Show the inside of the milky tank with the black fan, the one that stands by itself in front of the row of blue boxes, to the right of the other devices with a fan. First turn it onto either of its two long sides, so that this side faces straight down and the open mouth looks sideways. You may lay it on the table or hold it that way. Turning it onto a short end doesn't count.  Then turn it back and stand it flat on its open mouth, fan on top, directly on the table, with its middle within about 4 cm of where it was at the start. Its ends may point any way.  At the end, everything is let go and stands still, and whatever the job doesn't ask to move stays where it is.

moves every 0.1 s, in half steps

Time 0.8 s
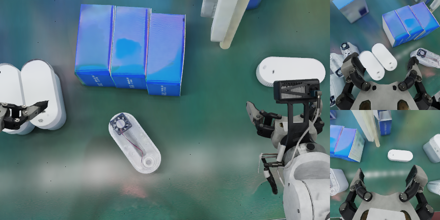C578 R558679297494559581600499509121e572678177 L431680300533559574591500459120e419666179

R430492485498490500500
R429496483498490500500
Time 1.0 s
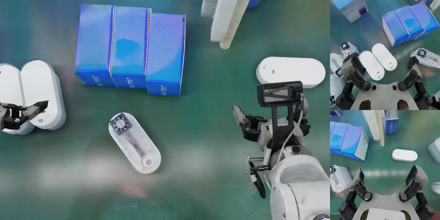C578 R551679295491560580599499512121e571679177 L431680300533559574591500459120e419666179

R425496483498490500500
R427496483496488500500
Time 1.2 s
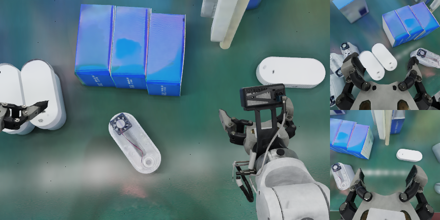C578 R544679293488561578599499516121e569679177 L431680300533559574591500459120e419666179

R428496485498488500500
R430496487498488498500
